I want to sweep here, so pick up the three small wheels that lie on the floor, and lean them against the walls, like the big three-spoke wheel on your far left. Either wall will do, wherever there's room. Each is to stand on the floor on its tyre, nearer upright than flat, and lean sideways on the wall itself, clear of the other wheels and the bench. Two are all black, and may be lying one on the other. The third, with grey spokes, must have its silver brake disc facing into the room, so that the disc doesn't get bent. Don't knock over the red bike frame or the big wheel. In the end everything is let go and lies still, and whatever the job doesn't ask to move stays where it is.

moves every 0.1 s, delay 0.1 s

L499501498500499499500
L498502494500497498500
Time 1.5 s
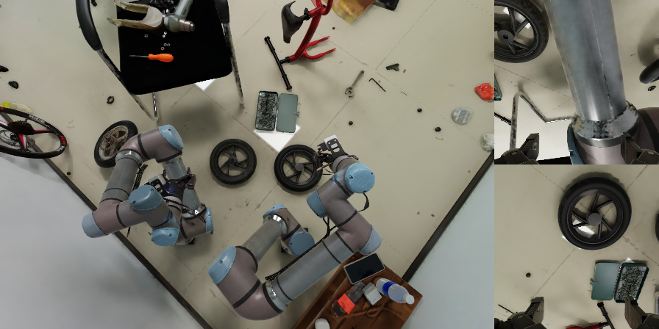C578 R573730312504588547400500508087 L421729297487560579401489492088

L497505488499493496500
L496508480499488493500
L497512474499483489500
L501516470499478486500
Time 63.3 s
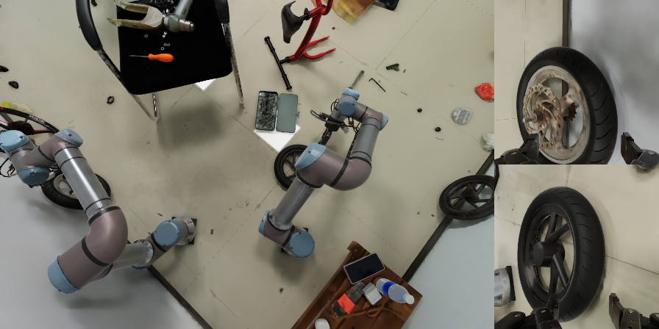C578 R587817343465568435532573560057 L272755287473592470440460431088

R487509500500500500514
R485510500
R488508500
R486509500
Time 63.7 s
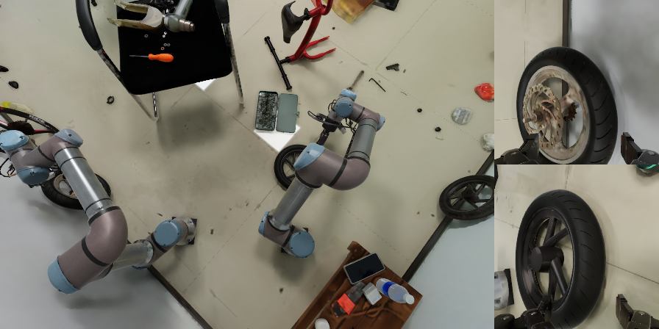C578 R584819343465568435532573560071 L272755287473592470440460431088

R485510500
R487509500
R486509500
R486509500
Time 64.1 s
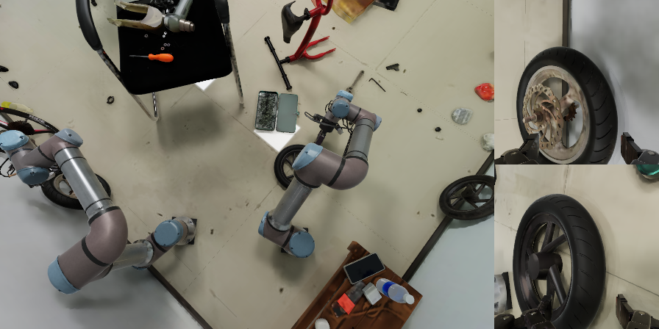C578 R581821343465568435532573560071 L272755287473592470440460431088

R487509500
R487509500
R488509499
R488509499
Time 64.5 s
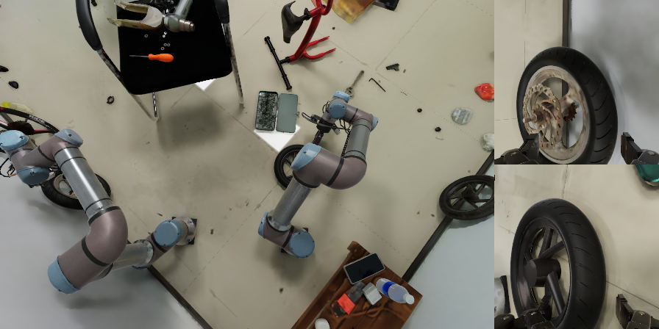C578 R578823343465568435532573560071 L272755287473592470440460431088

R489508499
R490508498
R491507498
R491506498
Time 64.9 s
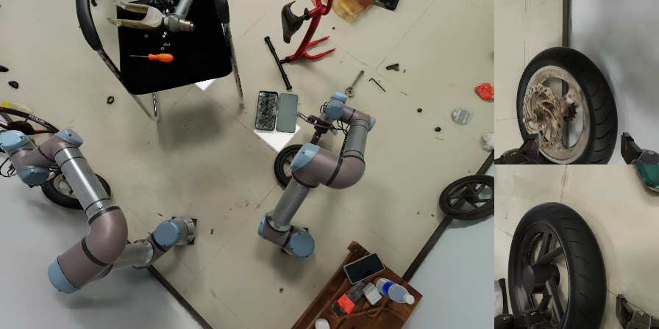C578 R575825343465568436532573560071 L272755287473592470440460431088

R492505498
R493505498
R494504498
R495503498
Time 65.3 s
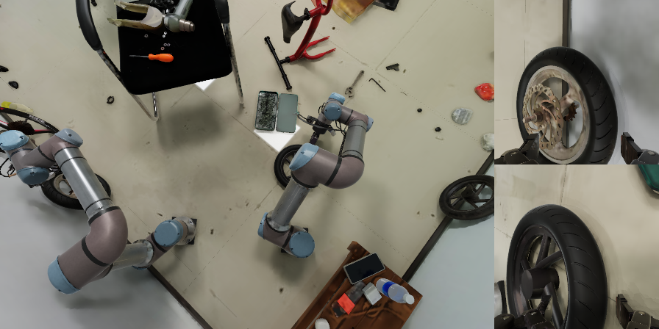C578 R573826343465568435532573560071 L272755287473592470440460431088

R496502497
R496501497
R497501497
R497501496
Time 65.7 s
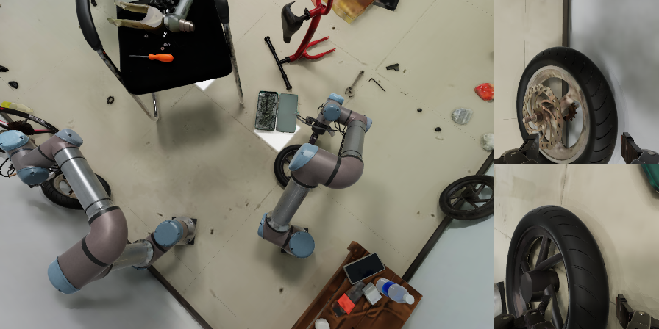C578 R572827342465568435532573560071 L272755287473592470440460431088

R497501496
R498500496
R498500496
R498500497
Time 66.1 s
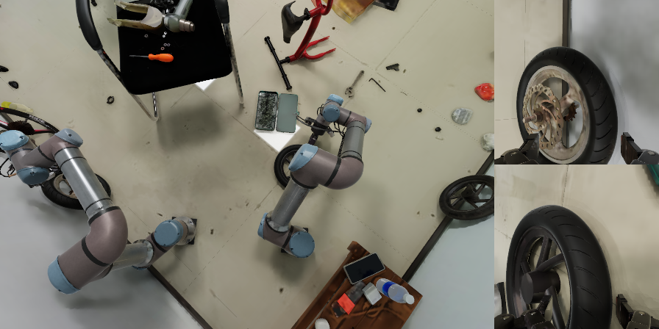C578 R571827341465568435532573560071 L272755287473592470440460431088

R498500497
R498500497
R497500496
R498500496
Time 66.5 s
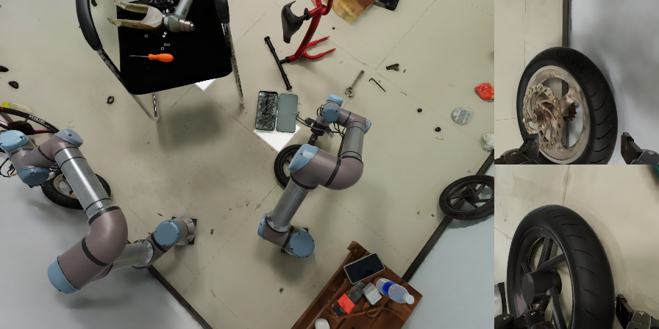C578 R571827340465568435532573560071 L272755287473592470440460431088

R498501497500500500460
R499501498500500500460
R499501499500500500460
hold
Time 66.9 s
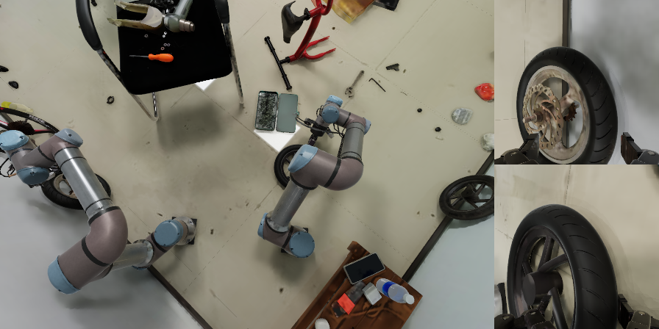C578 R570827340465568435532573560064 L272755287473592470440460431088

R500500500500500500460
R500500500500500500460
R500500500500500500460
hold
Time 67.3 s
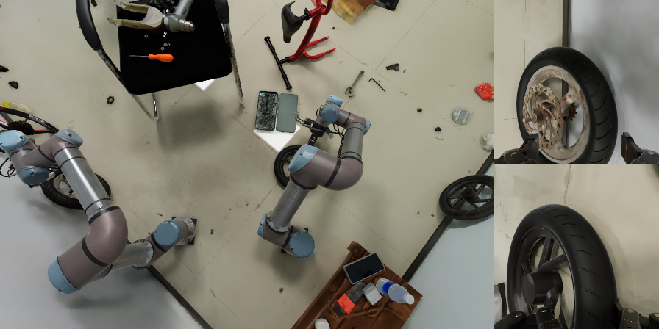C578 R570827340465568435532573560056 L272755287473592470440460431088

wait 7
R500495499502500499490
R499490499504500498490
R499484498506500497490
R499480498507500496490
R498479497508500496490
R498478496508500495490
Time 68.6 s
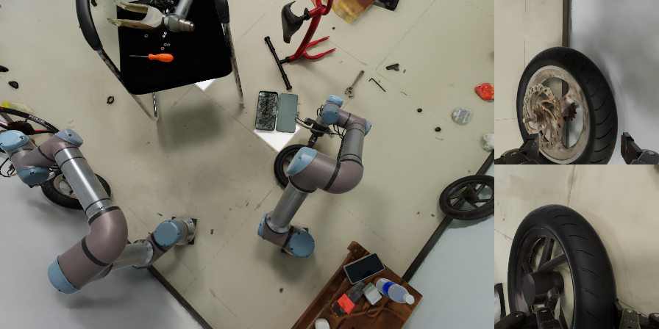C578 R570824339467571438534570563056 L272755287473592470440460431088

R498478496509500495490
R497477495509500495490
R498479495508500495490
R497479494508500496490
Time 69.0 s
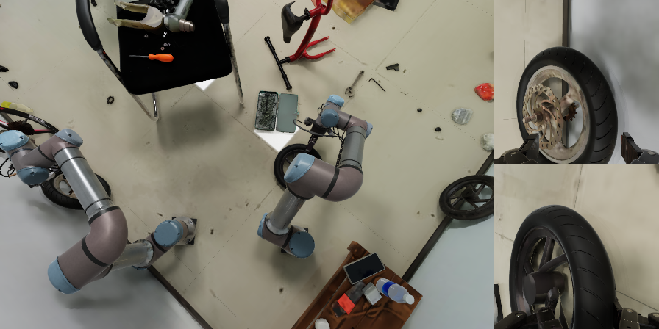C578 R570819338470577444536564568055 L272755287473592470440460431088

R497479494508500496490
R497478493508500495490
R497479493508500496490
R496479493508500496490
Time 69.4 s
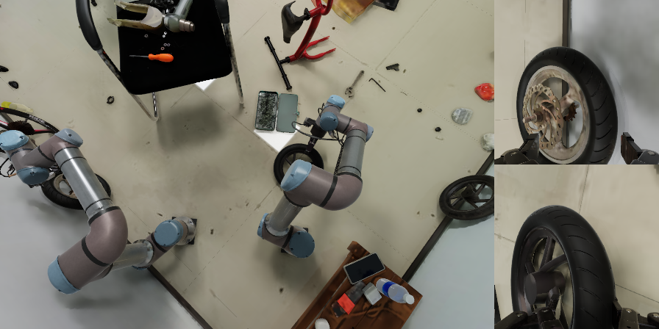C578 R569813337472581449538558572054 L272755287473592470440460431088

R496479492508500495490
R496479492508500495490
R496481492507500496490
R496481491507500496490
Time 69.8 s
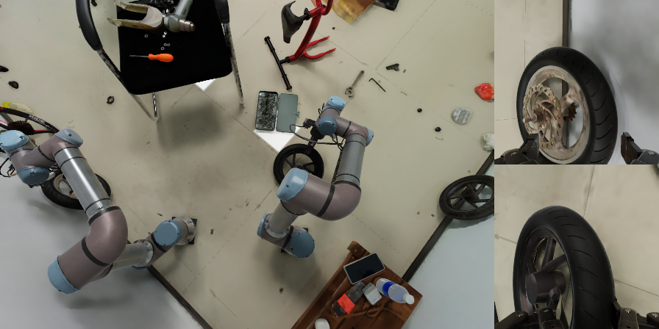C578 R568808335475586455541552575053 L272755287473592470440460431088

R496481491508500496490
R495480490508500495490
R495481490508500495490
R495481490508500495490
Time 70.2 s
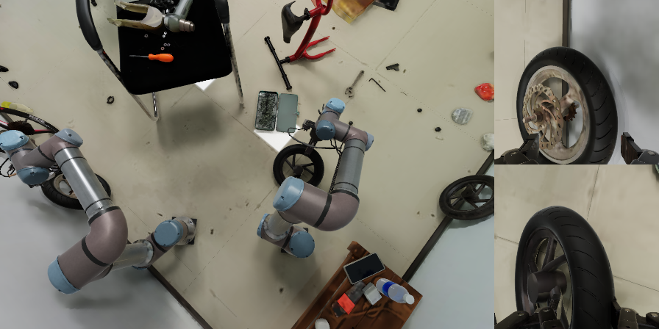C578 R567804333478589460542545579052 L272755287473592470440460431088

R495481489508500495490
R495481489508499496490
R495482489507499496490
R494482489507500496490
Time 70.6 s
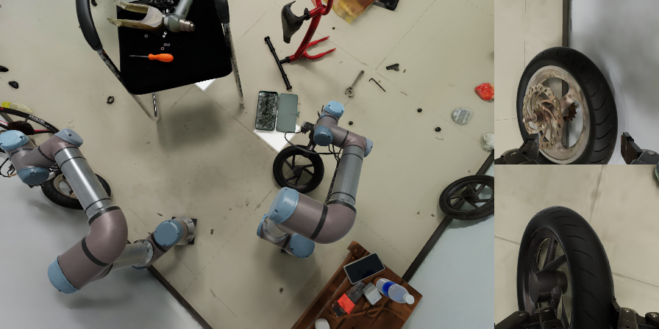C578 R565799331482592466544538581052 L272755287473592470440460431088

R494482488508500496490
R494482488508500495490
R494484488508500496490
R494484488508500496490
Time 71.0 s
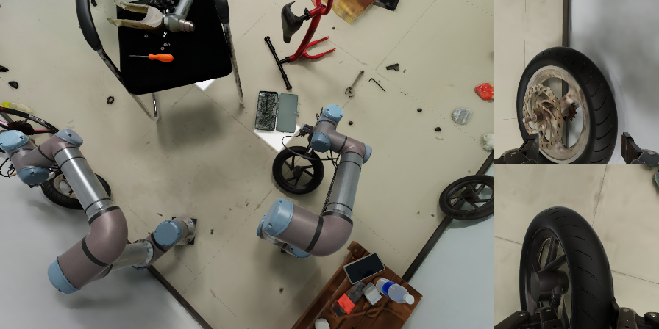C578 R564795328485595472545532584050 L272755287473592470440460431088

R493484487508500496490
R493483486508500495490
R493484487507500496490
R493485487507500496490
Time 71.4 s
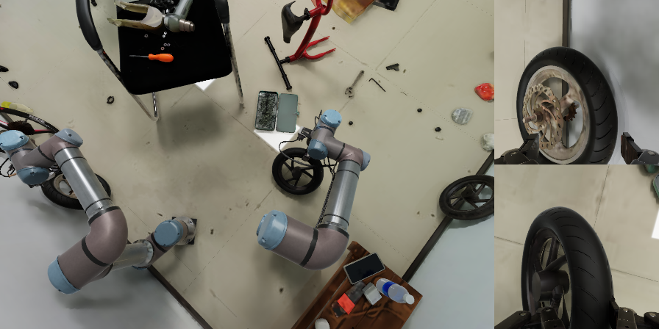C578 R562791325488597479546525585050 L272755287473592470440460431088

R493485486507500496490
R493485485508500495490
R493486486507500495490
R493486485508500495490
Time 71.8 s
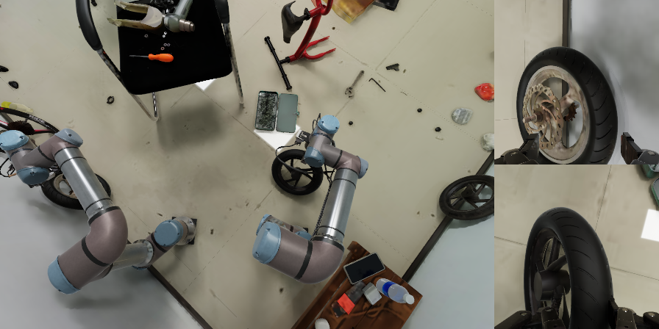C578 R560787321491598484547518587049 L272755287473592470440460431088

R492486485508500496490
R492486484508500496490
R492487485507500496490
R492487485507500496490
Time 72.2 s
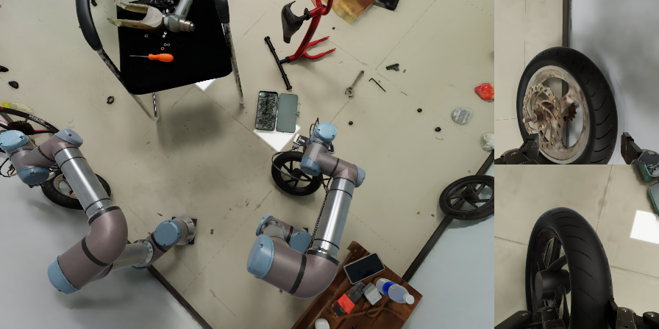C578 R558784318495599491547510588048 L272755287473592470440460431088

R492488484507500496490
R491487483508500495490
R492488484507500496490
R492489484508500496490
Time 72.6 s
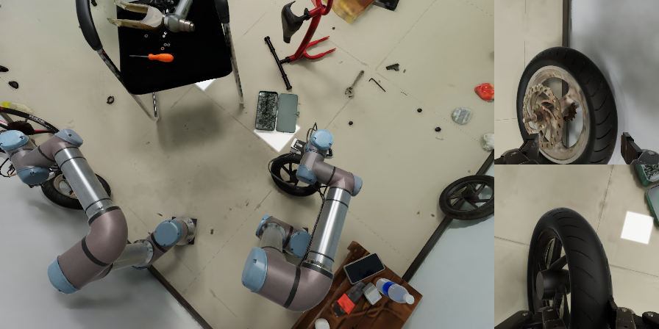C578 R556781314498600497547504588048 L272755287473592470440460431088

R491489483508500496490
R491489483508500495490
R491490484507500496490
R491490483507500496490
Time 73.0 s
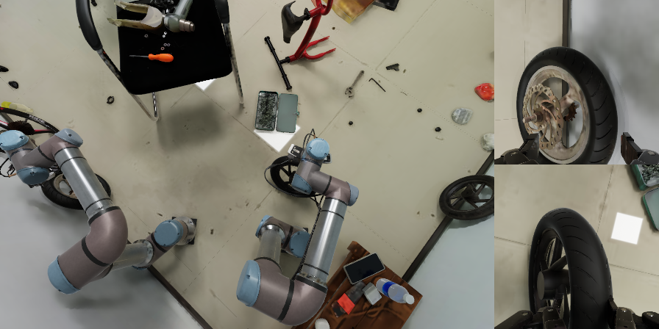C578 R554778310501600504547496588047 L272755287473592470440460431088

R491491483507500496490
R491491482508500496490
R492492483507500496490
R491492482507500496490
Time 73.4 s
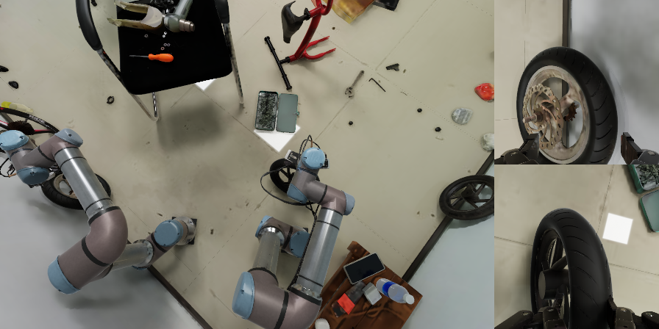C578 R552776305505599510547489588046 L272755287473592470440460431088

R491492482507500495490
R490492481508500495490
R491493482507500496490
R491492482508500496490
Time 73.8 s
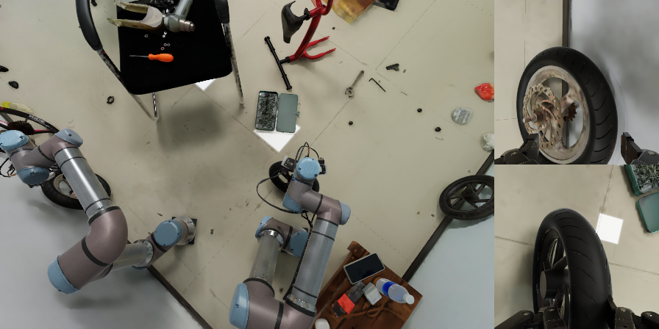C578 R550774301508598516547482587046 L272755287473592470440460431088

R491492482508500496490
R491491483508500495490
R491491483507500495490
R491490484507500495490
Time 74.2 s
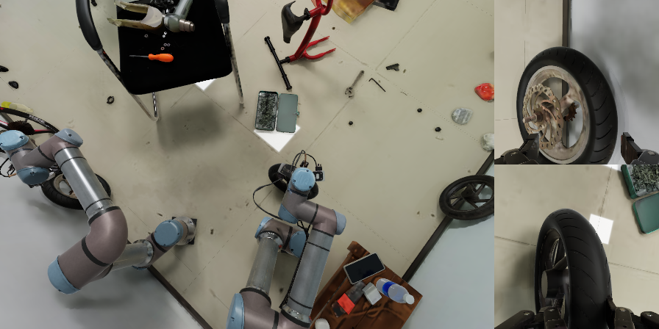C578 R547772297511597522546475585045 L272755287473592470440460431088

R492488483507500496490
R492487483508500496490
R492487484507500496490
R492487485507500496490
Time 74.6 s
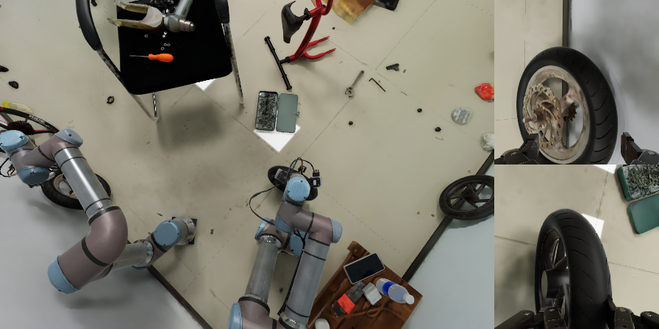C578 R545769293515595528545469584045 L272755287473592470440460431088

R492486485507500496490
R492485485507500496490
R493485486506500496490
R495489489505500497490
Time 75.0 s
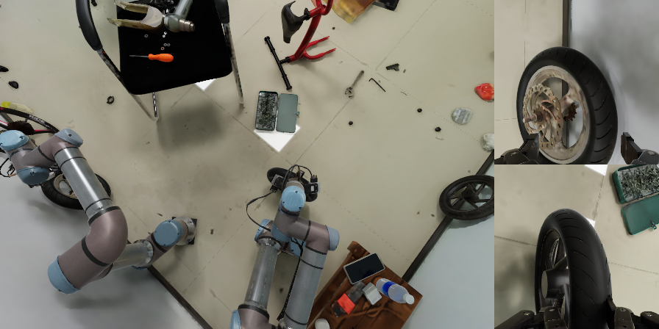C578 R543766289518593533544462582045 L272755287473592470440460431088

R497492493503500498490
R499496496
R500498498
hold
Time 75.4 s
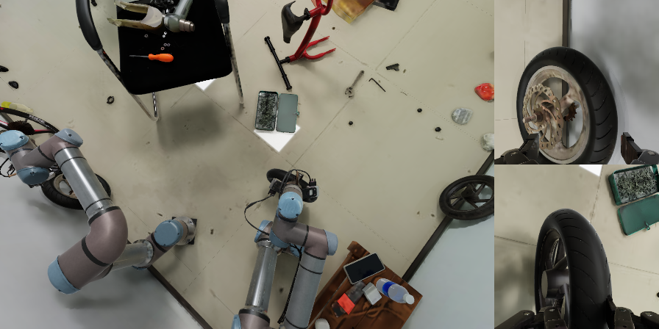C578 R542764287519591536543459580045 L272755287473592470440460431088

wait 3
R503498502500501500490
R512495507500505500490
R526491514500510500490
R545485523500517501490
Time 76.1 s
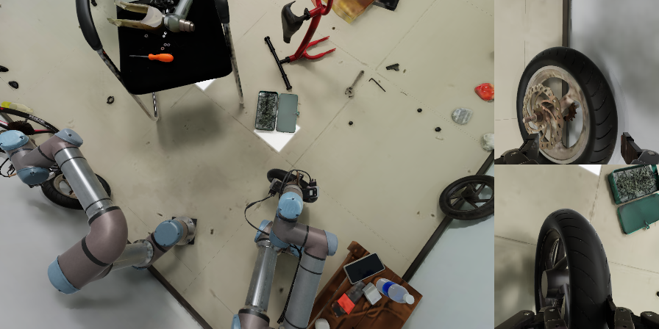C578 R543764287520591536544459580045 L272755287473592470440460431088

R566480530500525501490
R589476535499532501490
R613474535499538501490
R637473530499544501490
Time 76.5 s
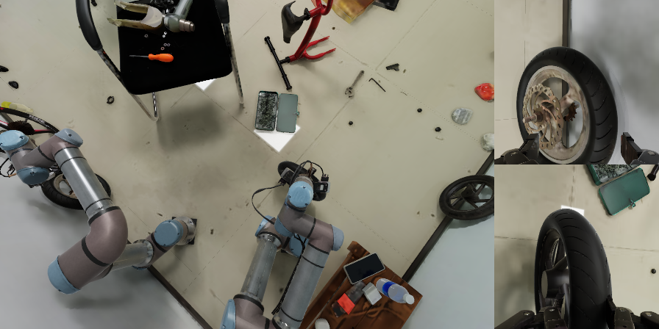C578 R557760294526591531558460571045 L272755287473592470440460431088

R612480520500535501490
R629482510500538501490
R646485496500541501490
R619489493500533501490
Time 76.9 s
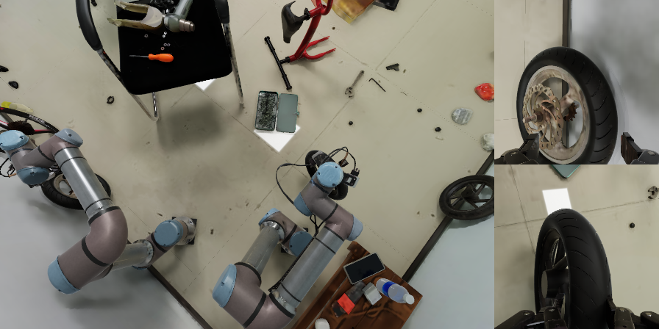C578 R586755300533592521578461549045 L272755287473592470440460431088

R640491478500538501490
R604494480500529501490
R628497462500535501490
R597499468500526501490
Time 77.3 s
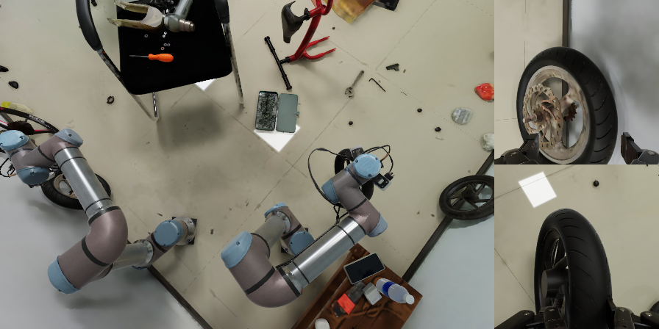C578 R617752297537592510589462524045 L272755287473592470440460431088

R622502447500533501490
R593502456500525500490
R615506432500532500490
R588506445500525500490
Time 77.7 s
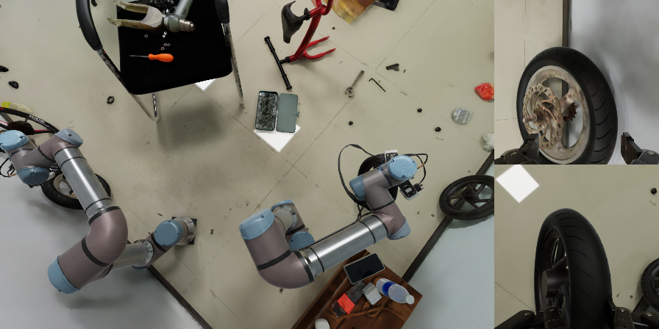C578 R643753287537593501593463501045 L272755287473592470440460431088

R606510419500531500490
R580509436500524500490
R594513411500529500490
R599518390501533501490
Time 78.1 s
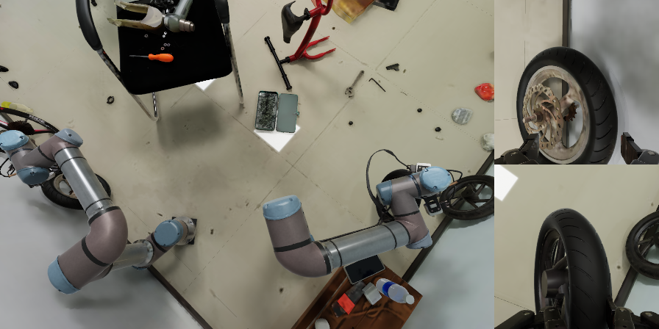C578 R666755271536593492591463480045 L272755287473592470440460431088

R580516407501527500490
R579519393501529500490
R572522388500528500490
R554517411500522500490
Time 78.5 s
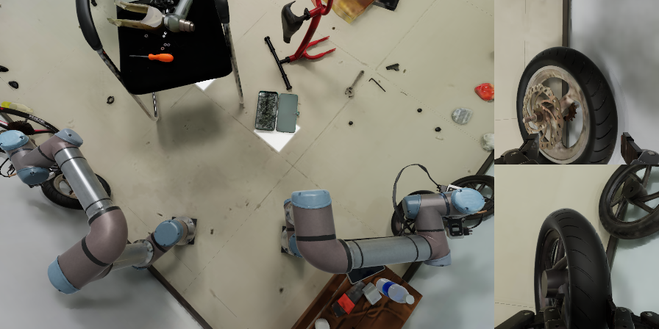C578 R687759248533593484583463459045 L272755287473592470440460431088

R548518411500521500490
R538516421500518500490
R530513435500515500490
R520509454500510500490
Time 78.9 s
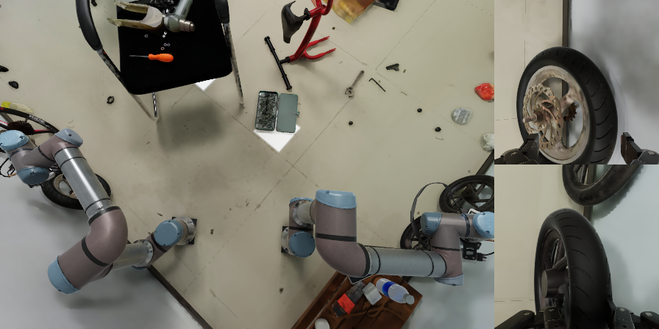C578 R699764226529593478575464444045 L272755287473592470440460431088

R513505472500506500490
R507503485500503500490
R504501493
R503500497
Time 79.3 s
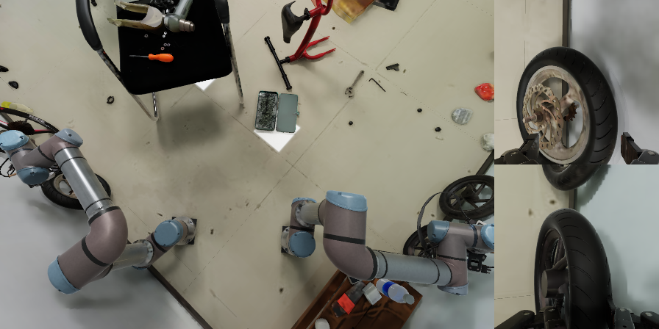C578 R702765217527593476571464439045 L272755287473592470440460431088

R502500498
R502499499
R502499499
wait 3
R503502499
R504504497501500501490
R505506496502500502490
R506507496502500502490
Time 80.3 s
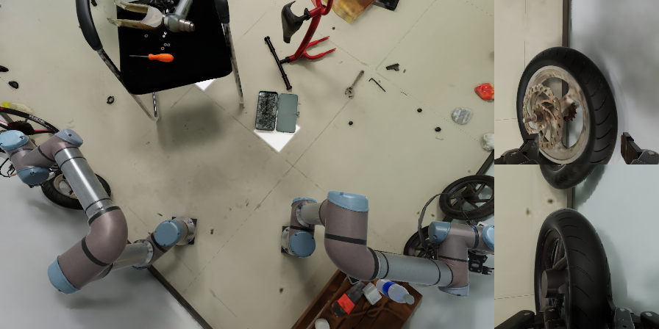C578 R703766216527593476571464439045 L272755287473592470440460431088

R505507496502500502490
R505507496502500502490
R504506497
R503506497
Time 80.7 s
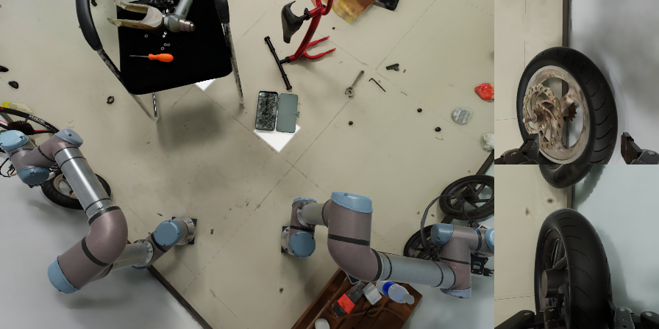C578 R705767215525594478571466438045 L272755287473592470440460431088

R503505497502500502490
R503505498
R503505498
R503504498
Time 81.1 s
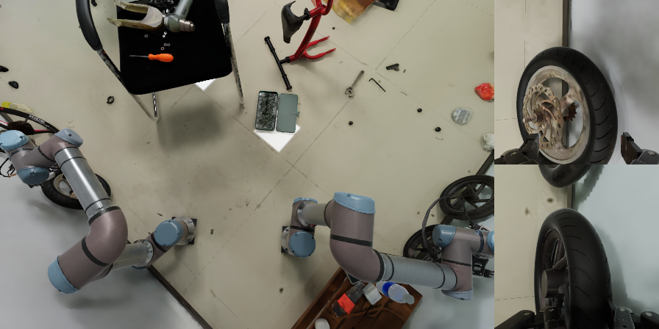C578 R706768214524595479571468438045 L272755287473592470440460431088

R502504498
R502504498501500501490
R502503499
R502503499
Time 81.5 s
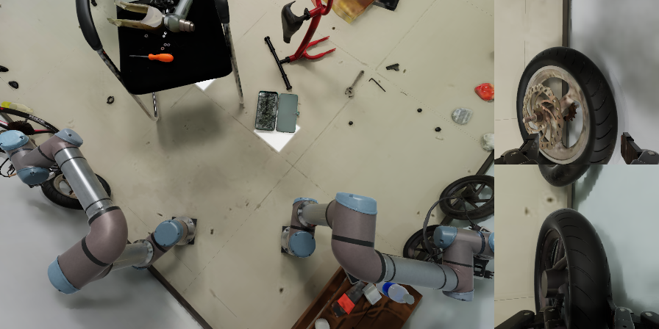C578 R706769214524595479572469438045 L272755287473592470440460431088

R502503499501500501490
R502503499
R502503499501500502490
R502504498
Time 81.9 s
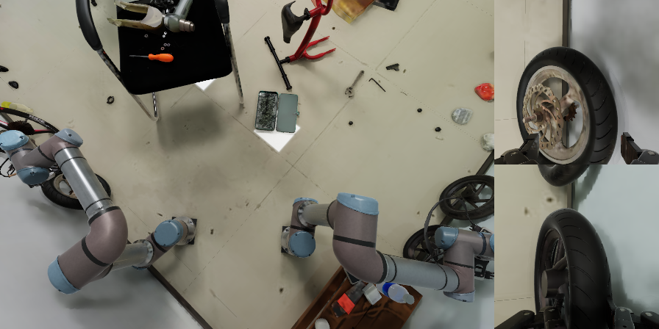C578 R707770213523595480572469437045 L272755287473592470440460431088

R502504498
R501503498
R501503499
hold
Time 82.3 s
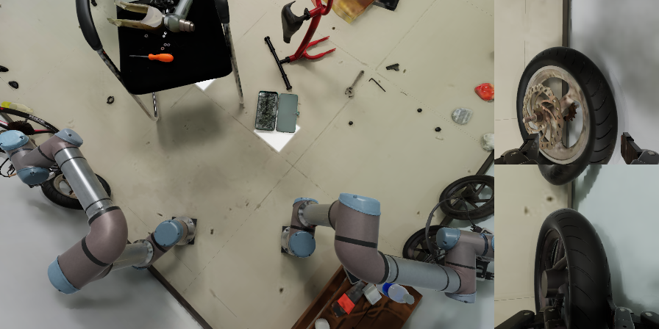C578 R707771213522596480572471437045 L272755287473592470440460431088

hold
hold
hold
R500500501501500500514
R500501501501500500513
